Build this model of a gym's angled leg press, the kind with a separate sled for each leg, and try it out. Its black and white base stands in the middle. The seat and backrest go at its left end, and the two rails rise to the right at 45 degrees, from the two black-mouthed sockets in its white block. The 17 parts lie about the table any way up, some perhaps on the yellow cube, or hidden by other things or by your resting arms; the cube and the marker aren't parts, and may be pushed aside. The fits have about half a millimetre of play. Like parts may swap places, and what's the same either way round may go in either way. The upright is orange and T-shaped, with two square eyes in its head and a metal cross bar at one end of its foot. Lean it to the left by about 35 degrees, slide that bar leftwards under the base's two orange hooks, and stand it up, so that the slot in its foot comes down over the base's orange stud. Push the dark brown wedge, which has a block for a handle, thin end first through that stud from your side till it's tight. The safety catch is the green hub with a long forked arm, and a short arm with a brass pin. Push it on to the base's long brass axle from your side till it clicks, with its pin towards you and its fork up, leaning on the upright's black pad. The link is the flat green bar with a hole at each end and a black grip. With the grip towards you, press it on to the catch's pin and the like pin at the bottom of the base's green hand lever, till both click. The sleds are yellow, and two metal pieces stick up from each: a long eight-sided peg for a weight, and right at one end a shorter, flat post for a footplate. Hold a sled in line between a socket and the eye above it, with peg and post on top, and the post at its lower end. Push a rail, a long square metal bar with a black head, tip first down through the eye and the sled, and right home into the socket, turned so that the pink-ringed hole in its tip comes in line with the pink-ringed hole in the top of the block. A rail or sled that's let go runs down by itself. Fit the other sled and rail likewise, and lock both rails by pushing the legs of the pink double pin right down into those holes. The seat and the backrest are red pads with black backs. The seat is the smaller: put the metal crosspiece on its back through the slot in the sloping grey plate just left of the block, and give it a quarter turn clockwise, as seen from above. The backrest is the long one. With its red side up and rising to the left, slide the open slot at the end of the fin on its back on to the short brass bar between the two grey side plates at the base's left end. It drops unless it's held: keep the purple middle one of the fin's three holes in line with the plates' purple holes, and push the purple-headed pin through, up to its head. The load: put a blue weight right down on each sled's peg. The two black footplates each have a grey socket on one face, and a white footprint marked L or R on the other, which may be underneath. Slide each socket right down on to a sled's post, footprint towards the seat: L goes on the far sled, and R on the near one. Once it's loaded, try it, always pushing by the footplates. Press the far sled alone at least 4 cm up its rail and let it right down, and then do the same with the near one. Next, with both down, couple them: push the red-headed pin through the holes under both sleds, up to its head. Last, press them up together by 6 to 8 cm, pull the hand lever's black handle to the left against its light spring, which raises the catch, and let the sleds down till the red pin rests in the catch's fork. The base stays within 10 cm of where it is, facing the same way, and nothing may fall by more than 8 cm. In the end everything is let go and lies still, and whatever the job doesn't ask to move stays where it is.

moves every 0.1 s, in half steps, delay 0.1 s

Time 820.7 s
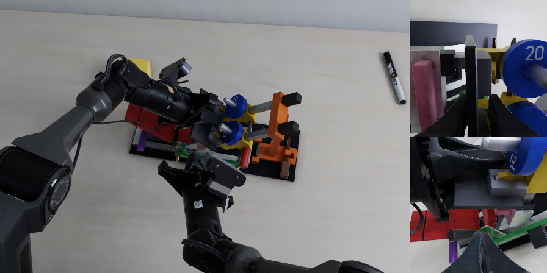C566 R495706328487547587575563477000 L506709348575566497565425490019

L535446488505504491500
L537444488505504491500
L537442486505504491500
L500500500500500500500
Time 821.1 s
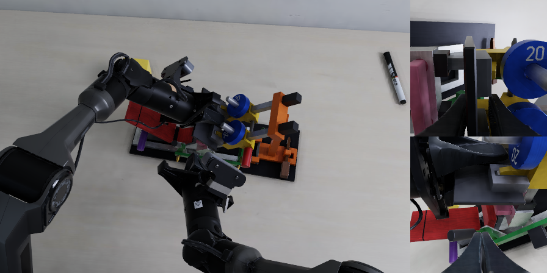C566 R495706328487547587575563477000 L507708347575566496565425490019

L500500500
L502496500
L502494500
L502494500
L500498500
L496500500
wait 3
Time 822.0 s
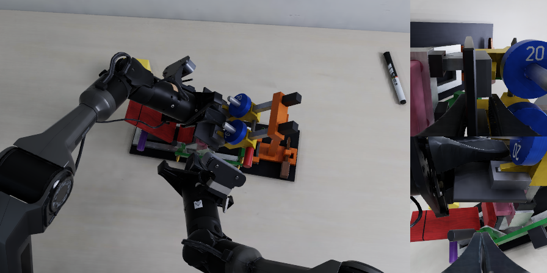C566 R495706328487547587575563477000 L508707347575566496565425489019

hold
L500502498
L498502498
L498502500
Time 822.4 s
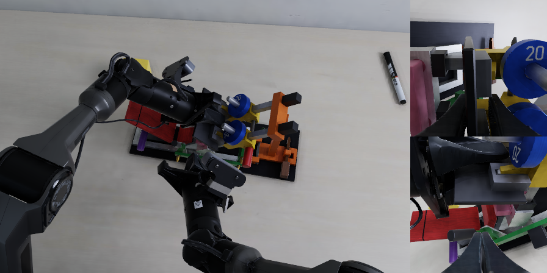C566 R495706328487547587575563477000 L507708347575566496565425489019

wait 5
L504496498
L507490495
L507488495502500498500
L509484493
L513480490504502496500
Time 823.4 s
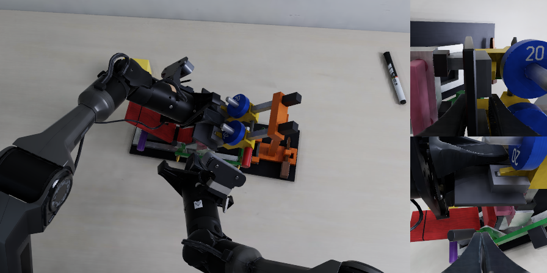C566 R495706328487547587575563477000 L507708347575566497565425490019

L515476490
L517472490504504496500
L521468487504504496500
L523468487504504496500
L527464487504504496500
L531460486504504496500
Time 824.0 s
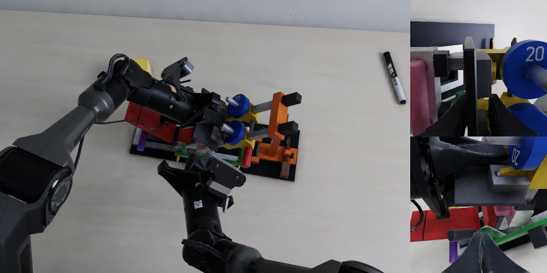C566 R495706328487547587575563477000 L507708347576565497565425490019

L533458486504504496500
L535456486504504496500
L534454484504504496500
L532454484504504496500
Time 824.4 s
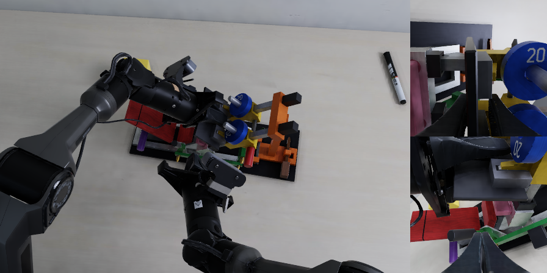C566 R495706328487547587575563477000 L508707347575566497565425491019

L534452484505504495500
L536452484505504493500
L534452484505504493500
L533454486503504494500
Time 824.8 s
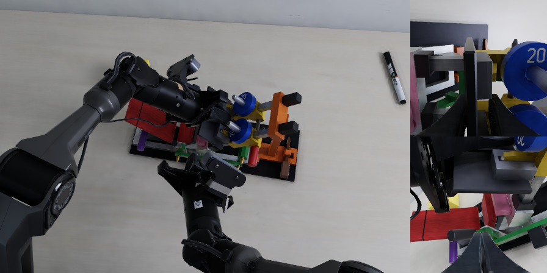C566 R495706328487547587575563477000 L510705347575566497566425491019

L533454486504504496500
L532454484504506496500
L532454484504506496500
L532454484503504494500
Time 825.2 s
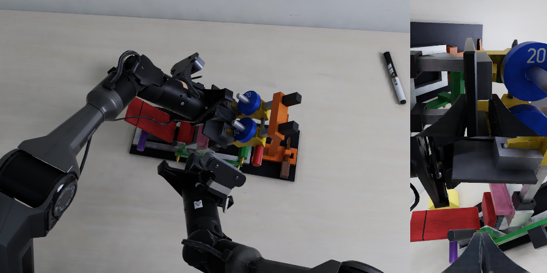C566 R495706328487547587575563477000 L512703347575566497566425490019

L529458487504504496500
L529458487504504496500
L531456486504504496500
L529458487503504494500
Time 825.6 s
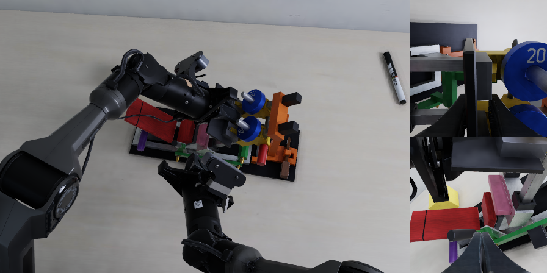C566 R495706328487547587575563477000 L514701346575566497566425490019

L525462487503504494500
L521466487504504496500
L519468488504504496500
L519468488504504496500
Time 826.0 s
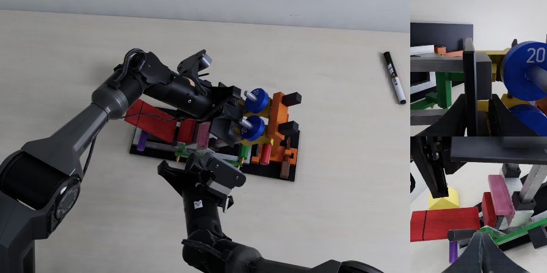C566 R495706328487547587575563477000 L515700346575566497565425490019

L517470488504504496500
L517470488504504496500
L517470488504504496500
L517470488504504496500
L517470488504504496500
L515472490504504496500
L511478491
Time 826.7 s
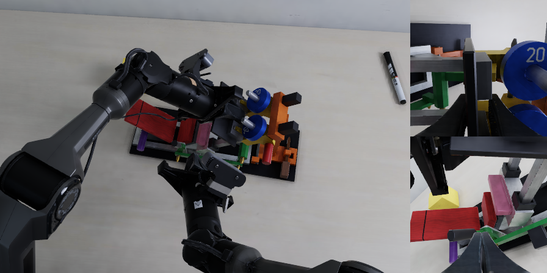C566 R495706328487547587575563477000 L517699346576565497565425489019

L507484493
L505486493
L503486494
R498508514 L496498496
R493514529 L488510499500500500500
R491520541 L484514502
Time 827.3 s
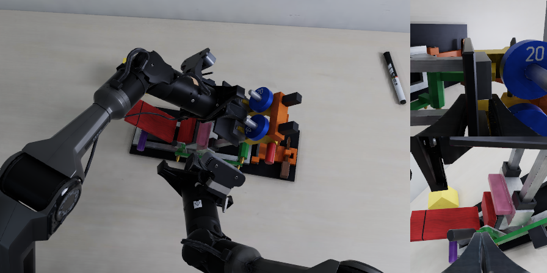C566 R495707328487548587575562477000 L517698346576565497564424488019

R491520547 L482518502
R491518545 L482516504
R491514539 L484516504
R485510526 L484516504
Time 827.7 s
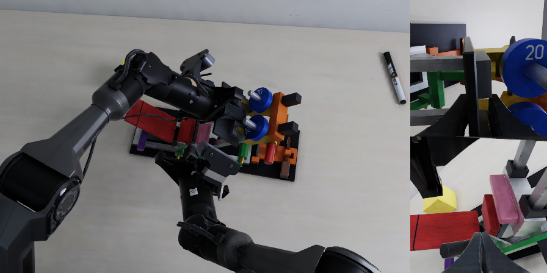C566 R493711335488548587575562477000 L517698345577564497563424487019

R482504516 L484514504
R485500510 L484514504
R487500506 L484516504
R486502504 L484516504
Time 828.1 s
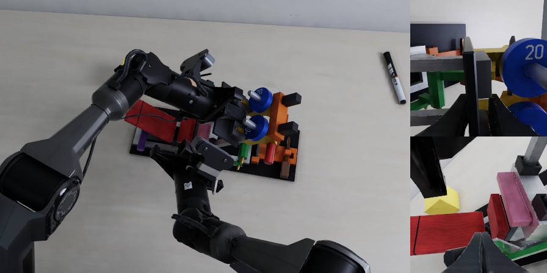C566 R490712338487548587575562477000 L517698345577564497563423487019

R484502504 L484514504
R484502504 L484516504
R484500504 L484514504
R486500502 L484516504
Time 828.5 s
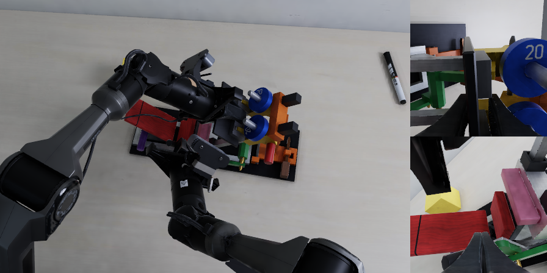C566 R488713339487548587574563476000 L517698345577564497563423487019

R492498501 L484514504
L484516504
L484516504
L484516504
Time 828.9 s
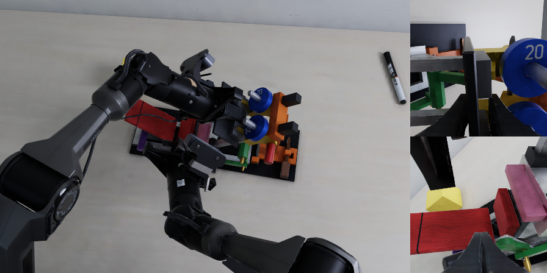C566 R487713339487548587574562476000 L517698345577564497563423487019

L484514504
L484516504
L486514504
L488512503
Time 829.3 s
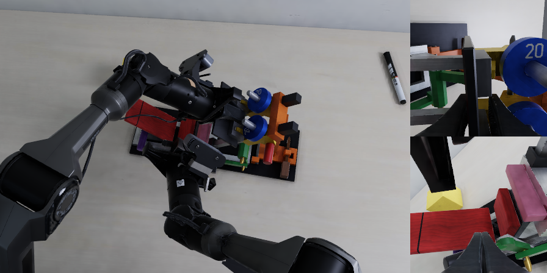C566 R487713339487548587575562477000 L516698345577564497563424487019

L490510503
L491510505
L491510505
L491510505
L490510503
L490510503
L490510503
L490510503
L490508503
L492508503
L496504502
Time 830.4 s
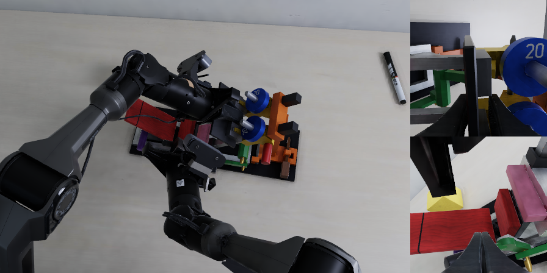C566 R487713339487548587575562477000 L515699345576564497564424488019

L498502502
L498502502
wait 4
L488508503500500500506
L479514507500500500506
L474518505
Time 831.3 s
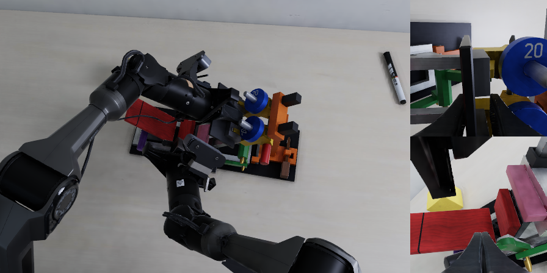C566 R487713339487548587575562477000 L515700345576565497564424488023

L474518505
L484508502
L490504501
L492504501
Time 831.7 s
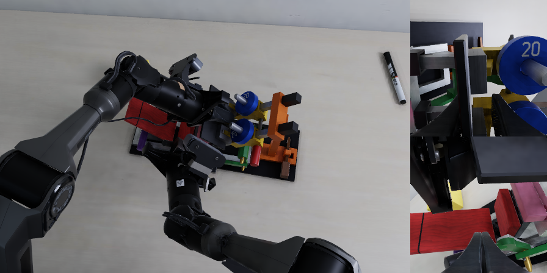C566 R487713339487548587575562477000 L511703346575566497565425487025

L490506501
L490508501
L490508501
L490508501
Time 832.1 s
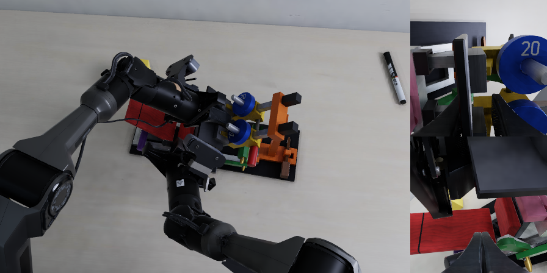C566 R487713339487548587575562477000 L509704346576565497564425487025

L492508503
L492506501
L494506501
L496506500
